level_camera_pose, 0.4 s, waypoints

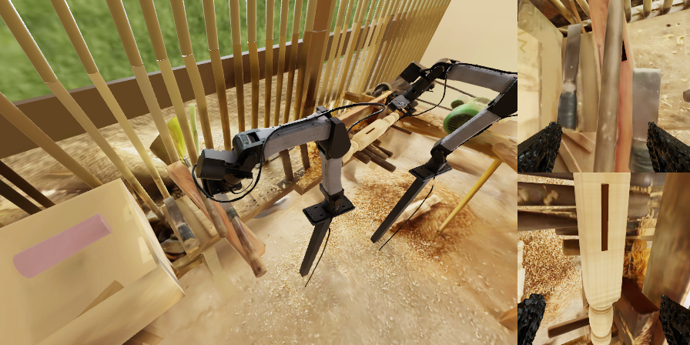R 669 502 946, -23 93 28, -59 -36 72, 92. L -145 516 450, -50 80 34, 80 27 54, 69. Camera 723, 0 70 72, 100 0 0
R667626486477593528441464572092 L464629363450580534580527554069

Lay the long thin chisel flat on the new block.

L467629363454582534579521557070
